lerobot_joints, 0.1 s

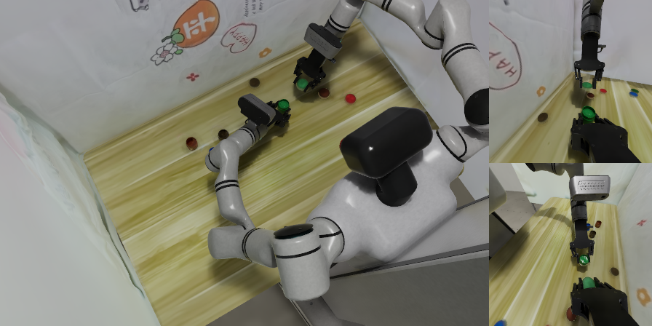R joints 60 85 -120 -40 -77 -83 87, 388 -132 124, -10 49 -86, 98 21 0, 35. L joints -27 -118 101 67 103 55 -109, 373 -49 76, 24 -80 -55, -96 -29 1, 34. Camera 1 344 1247, 24 -17 -96, -57 -82 0
{"right_j1.pos": 60.2, "right_j2.pos": 84.6, "right_j3.pos": -120.5, "right_j4.pos": -39.8, "right_j5.pos": -77.3, "right_j6.pos": -83.3, "right_j7.pos": 86.7, "right_grip.pos": 54, "left_j1.pos": -27.5, "left_j2.pos": -117.8, "left_j3.pos": 101.1, "left_j4.pos": 66.8, "left_j5.pos": 103.0, "left_j6.pos": 54.5, "left_j7.pos": -108.7, "left_grip.pos": 53}

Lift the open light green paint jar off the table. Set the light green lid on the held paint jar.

{"right_j1.pos": 60.2, "right_j2.pos": 84.6, "right_j3.pos": -120.5, "right_j4.pos": -39.8, "right_j5.pos": -77.3, "right_j6.pos": -83.3, "right_j7.pos": 86.7, "right_grip.pos": 30, "left_j1.pos": -29.9, "left_j2.pos": -117.6, "left_j3.pos": 103.3, "left_j4.pos": 65.2, "left_j5.pos": 101.7, "left_j6.pos": 52.2, "left_j7.pos": -109.5, "left_grip.pos": 29}
